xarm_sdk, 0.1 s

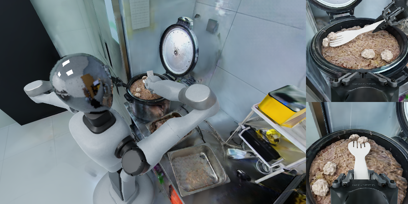R 489 192 314, 47 56 -68, 80 -59 6, 34. L 386 342 289, 62 -50 -61, -63 -78 -1, 0. Camera -105 -402 1019, 50 47 -73, 68 -73 0
right.set_servo_cartesian([489.2, 192.5, 313.6, 174.6, -46.5, 57.7])
right.set_gripper_position(283)
left.set_servo_cartesian([386.0, 342.0, 288.7, -179.3, -52.7, -39.4])
left.set_gripper_position(0)

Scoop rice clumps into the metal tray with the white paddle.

right.set_servo_cartesian([491.0, 196.0, 312.3, 174.3, -46.5, 58.0])
right.set_gripper_position(0)
left.set_servo_cartesian([383.5, 343.6, 282.9, -180.2, -51.8, -38.5])
